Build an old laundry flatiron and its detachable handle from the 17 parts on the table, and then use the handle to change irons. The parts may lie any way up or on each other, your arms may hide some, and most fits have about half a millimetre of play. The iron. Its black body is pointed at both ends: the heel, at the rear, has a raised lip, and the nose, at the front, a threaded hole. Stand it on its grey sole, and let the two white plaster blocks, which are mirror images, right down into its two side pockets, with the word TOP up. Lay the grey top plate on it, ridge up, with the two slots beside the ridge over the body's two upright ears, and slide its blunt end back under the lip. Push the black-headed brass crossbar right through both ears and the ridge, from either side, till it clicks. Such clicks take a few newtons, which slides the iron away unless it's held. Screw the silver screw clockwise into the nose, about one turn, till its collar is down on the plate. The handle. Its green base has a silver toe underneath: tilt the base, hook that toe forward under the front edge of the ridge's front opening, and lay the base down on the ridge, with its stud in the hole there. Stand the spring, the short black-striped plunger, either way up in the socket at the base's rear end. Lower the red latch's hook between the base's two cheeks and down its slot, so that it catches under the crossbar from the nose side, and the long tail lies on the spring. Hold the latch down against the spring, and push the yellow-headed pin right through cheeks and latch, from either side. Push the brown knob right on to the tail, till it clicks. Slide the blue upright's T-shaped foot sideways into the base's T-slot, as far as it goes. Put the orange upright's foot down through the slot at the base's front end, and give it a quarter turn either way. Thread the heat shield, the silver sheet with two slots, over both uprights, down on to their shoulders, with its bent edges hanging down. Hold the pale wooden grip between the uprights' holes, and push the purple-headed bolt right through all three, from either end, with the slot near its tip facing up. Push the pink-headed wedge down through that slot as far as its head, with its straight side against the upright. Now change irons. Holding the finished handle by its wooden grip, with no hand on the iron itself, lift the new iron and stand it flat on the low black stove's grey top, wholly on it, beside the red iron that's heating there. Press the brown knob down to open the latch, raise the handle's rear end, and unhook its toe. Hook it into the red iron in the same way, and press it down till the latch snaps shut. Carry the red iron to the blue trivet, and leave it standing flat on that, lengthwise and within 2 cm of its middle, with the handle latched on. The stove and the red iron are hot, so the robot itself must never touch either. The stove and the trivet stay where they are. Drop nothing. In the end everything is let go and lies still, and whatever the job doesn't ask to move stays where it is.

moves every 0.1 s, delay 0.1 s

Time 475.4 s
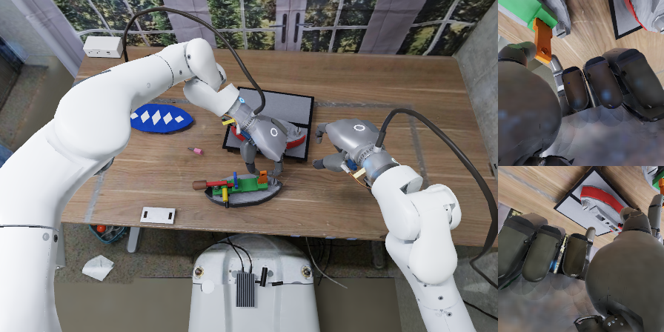C565 R541650333486598516478512403042e593650220 L509677331488598487599513506019e446583304

L499502499
L499502500
L499501500
Le497497500
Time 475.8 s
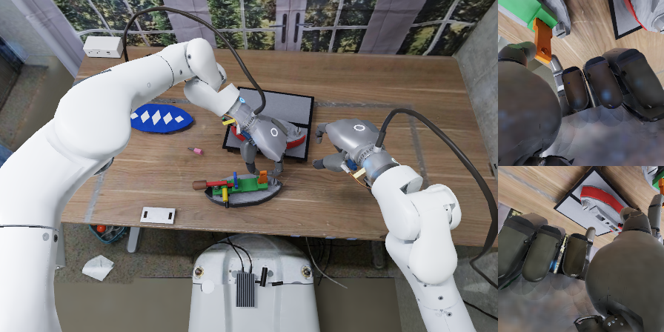C565 R541650333486598516478512403042e593650220 L509677331487598487599514506019e447583304

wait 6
L500500500
hold
hold
hold
hold
L500500500500495500490
L499500500500490500490
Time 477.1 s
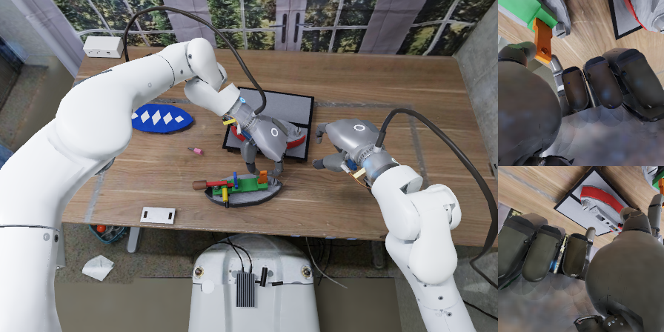C565 R541650333486598516478512403042e593650220 L509677331487598487599514507019e445582303

L497500500500483499490
L497500500501479499490
L496500498501477500490
L496500498500476501490
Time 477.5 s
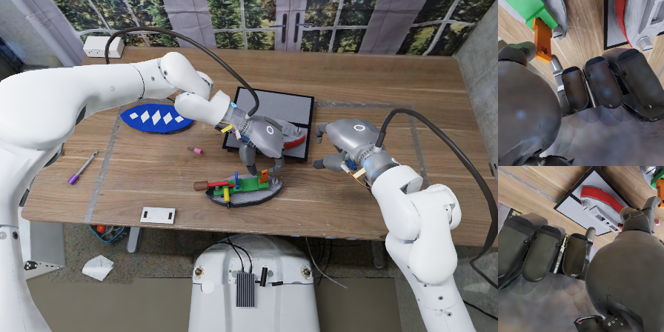C565 R541650333486598516478512403042e593650220 L509677332492598484594512532019e430575302

L496500498500476501490
L496500497500476501490
L496500497499476501490
L497500497499476500490e475495488
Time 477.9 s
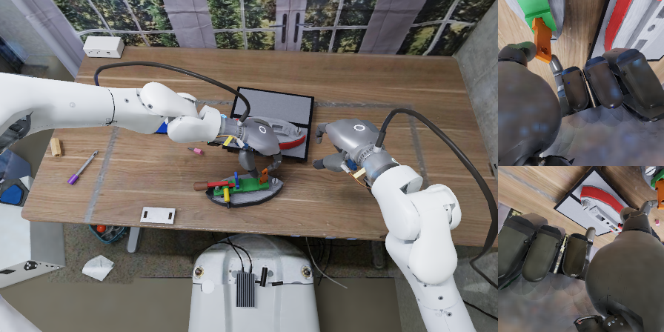C565 R541650333486598516478512403042e593650220 L509677332498598482577513563019e417567297

L498500497500476500490e478499489
L498500496500476500490
L499500496499476500490
L499500496499476500490
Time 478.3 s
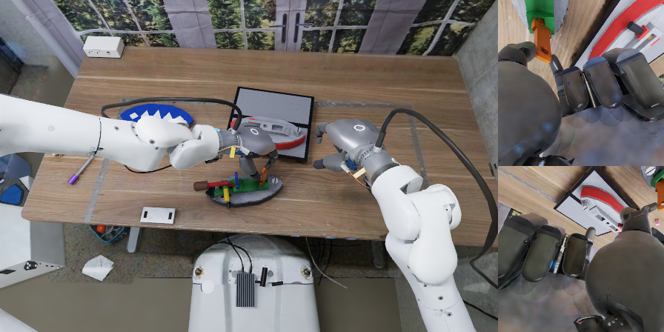C565 R541650333486598516478512403042e593650220 L509677332504598483550513586019e410567294

L500500496499476500490
L501500496499476500490
L501500496499477500490
L502500497500478500490
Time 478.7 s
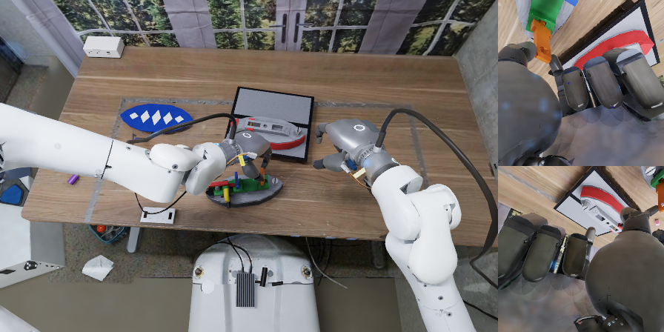C565 R541650333486598516478512403042e593650220 L508677332510598485517513598019e410571295

L503500497500483500490
L504500497500488500490
L503500498499494499490
L502500498
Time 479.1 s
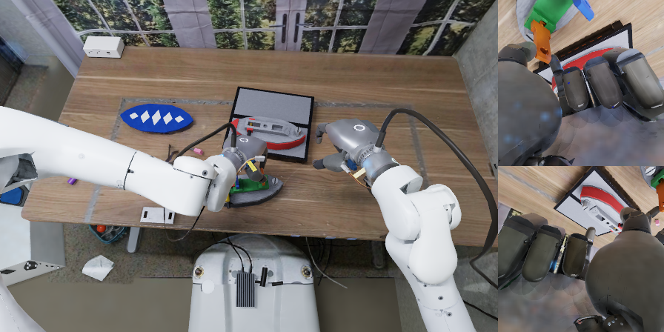C565 R541650333486598516478512403042e593650220 L508677332513598488495513599019e413581297

hold
hold
hold
hold
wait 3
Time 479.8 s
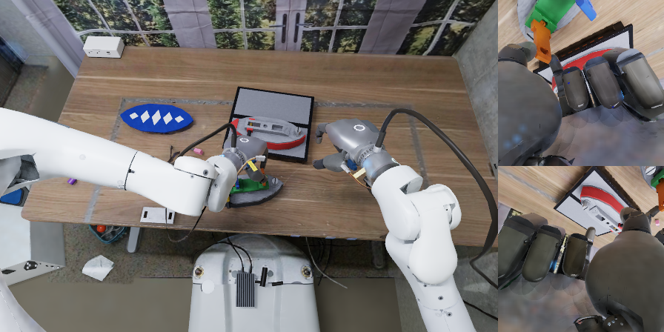C565 R541650333486598516478512403042e593650220 L509677332514598487494513599019e413582297

hold
L499500500
L499500501500500500516
L500500501500500500516
L500500501500500500512
L500498503
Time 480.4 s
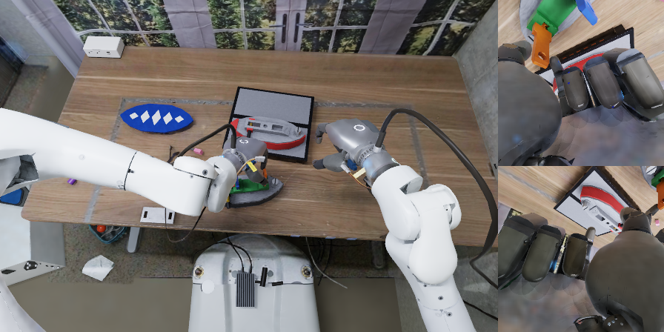C565 R541650333486598516478512403042e593650220 L508677331514598486494515599029e413582297

L500498504
L500498504
L500498503
L500498503
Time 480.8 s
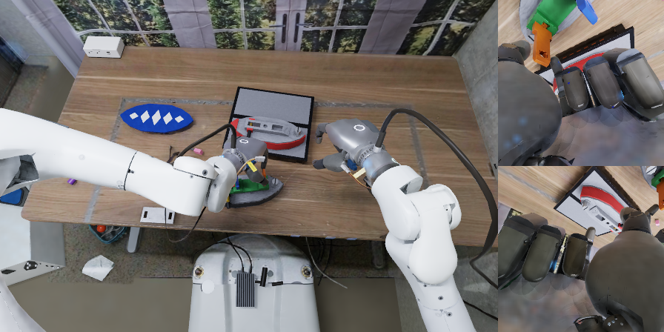C565 R541650333486598516478512403042e593650220 L508677331514598486494515599030e413582297

L500499502
hold
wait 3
L500493500501505500500
L500487500501509500500
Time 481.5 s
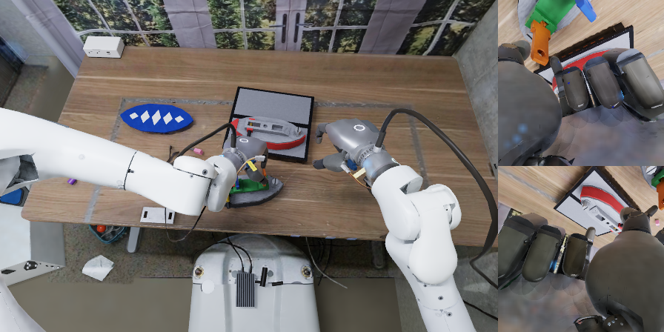C565 R541650333486598516478512403042e593650220 L509676332514598487496514599030e412580296

L488482496501514496500
L477480493501518492500
L452494486501512485507
L437506481501505478507
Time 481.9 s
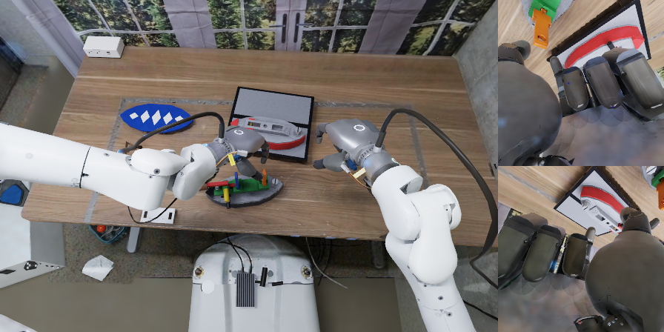C565 R541650333486598516478512403042e593650220 L505667331522597488519508598031e399572286

L428517475498502475509
L430517476498502474507
L430515479499501475500e480531451
L429517479500500476500e493529478
